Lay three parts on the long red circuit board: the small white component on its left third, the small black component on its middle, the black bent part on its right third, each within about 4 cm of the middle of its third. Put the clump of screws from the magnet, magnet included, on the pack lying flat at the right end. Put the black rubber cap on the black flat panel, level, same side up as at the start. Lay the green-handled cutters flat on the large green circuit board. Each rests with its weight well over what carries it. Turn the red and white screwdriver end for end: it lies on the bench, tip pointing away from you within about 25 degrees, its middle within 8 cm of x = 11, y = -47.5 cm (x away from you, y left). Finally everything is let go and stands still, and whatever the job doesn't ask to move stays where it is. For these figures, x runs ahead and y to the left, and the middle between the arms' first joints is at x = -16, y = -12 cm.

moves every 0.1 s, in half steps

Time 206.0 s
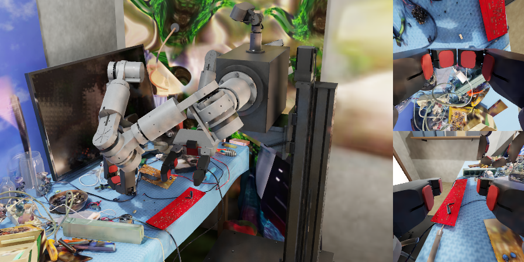C520 R485694656472528408404499529106e523608797 L434695623500600500557500418000e438621566

R477500486499502498500 L495490493500492500500
R477502486499504498500 L496490495500492500500
R475502486 L496490495500492500500
R475502486 L496490495500492500500
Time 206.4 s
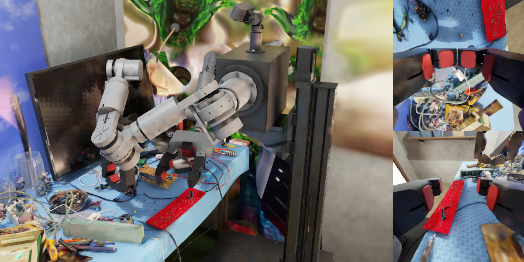C520 R480694653470527409405500531106e521609794 L433693622501600501561500421000e437619565

R475502486498502501500 L496492495500492500500
R477500486 L496492495500492500500
R476502484500502500500 L495492493500490500500
R476502484 L495490493500490500500
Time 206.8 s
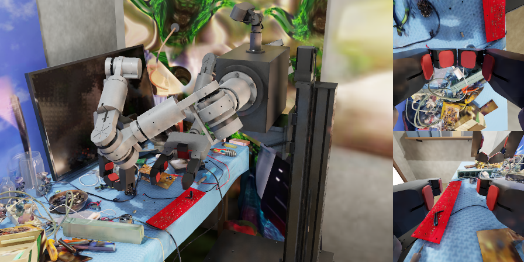C520 R475695651469527409405499532106e520610791 L432692621501600501565500424000e437618564

R475502486500504500500 L495490493500492500500e497484488
R478504488 L495492493500492500500e497482488
R477504486 L495492493500492500500
R474502485500502500500 L498492494500492500500
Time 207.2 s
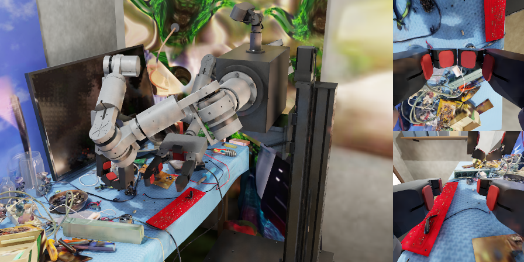C520 R469695648467527410406499534106e518611787 L431690620501600500570500429000e437615562

R476500484 L496490495500492500500
R477504486498502501500 L495490493500492500500
R475504486 L494492491500490500500
R477504486500504500500 L496492491500490500500
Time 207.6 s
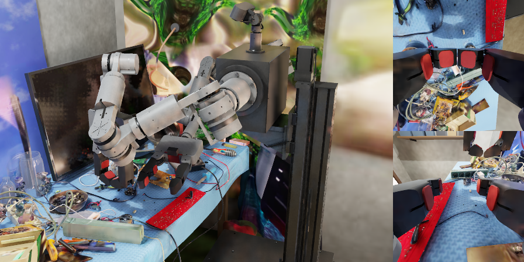C520 R464697645465527410407499536106e517613783 L431688618501600501575500434000e436614561

R477504486 L497492493500492500500
R477504486e491502473 L497492493500492500500
R479506485499502498500 L497492493500492500500
R479506485 L497492493500492500500
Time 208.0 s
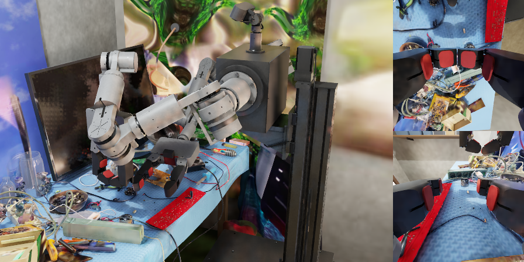C520 R459698642464527411407500538106e516614779 L430686617501600501579500438000e436613560

R475504486500502500500 L494492491500492500500
R474504485498504501500 L496492491500492500500
R476506484 L496492491500490500500
R479506485 L496494491500492500500
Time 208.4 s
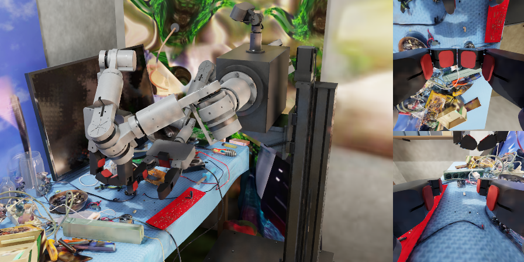C520 R453699639462526411408500540106e515616775 L429685615501600501582500443000e436612559

R482504488500502500500 L497494493498492501500
R482504488 L497494493498492501500
R483504490 L498494494e499488487
R484504492 L498496494500496500500e501490487
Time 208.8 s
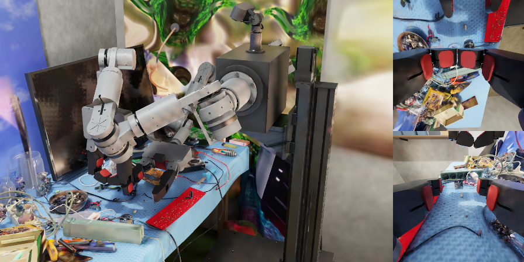C520 R449700637461526412409500541106e514617771 L428683613500600500585500447000e436610558

R487504490500502500500 L498496494500494500500
R488502492 L498496494500494500500
R491502493 L498496496
R491502493 L498496496500496500500
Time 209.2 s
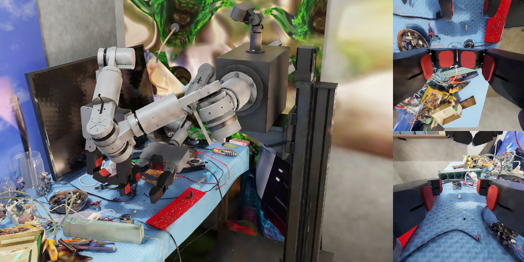C520 R447700636460526412409499541106e514618769 L428683613500600500586500450000e436610557

R491502495 L498498496
R497502497 L498498494500496500500
L498496494500494500500
L498494494500494500500
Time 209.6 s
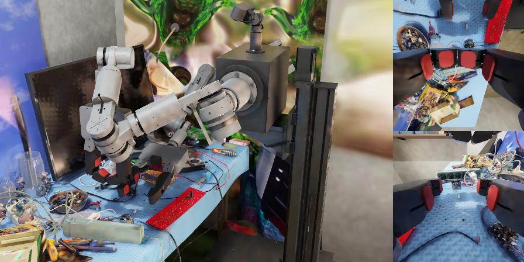C520 R446701635460526412409500541106e514618768 L428682612500600500588500452000e436609557

L498494494500494500500
L498496494
L498496494500496500500
L498498494500494500500
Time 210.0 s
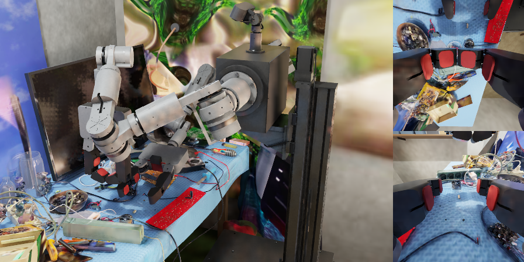C520 R446701635460526412409500541106e514618768 L427681611500600500589500455000e436609556

L498498496
Re504508509 L500498496500496500500
Re504508509 L500496496
L498496496500496500500
